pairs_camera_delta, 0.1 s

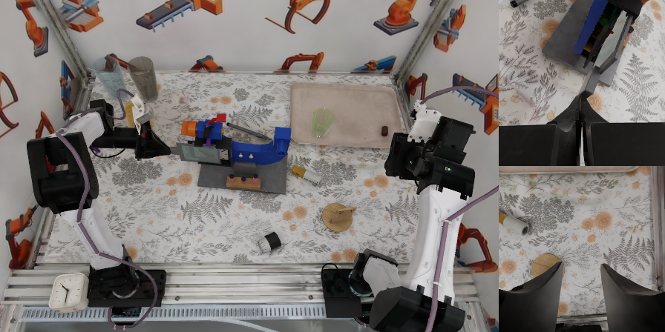R 362 -4 840, 3 -26 97, 100 8 -1, 41. L -238 -47 988, 91 0 42, 32 65 -69, 0. Camera 954, 2 -49 -87

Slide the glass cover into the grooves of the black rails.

R: position x=+0 y=+0 z=+0 rotation rx=+0.0 ry=+0.0 rz=-0.1 grip=-1 | L: position x=-1 y=-2 z=-1 rotation rx=+0.6 ry=-0.3 rz=+0.0
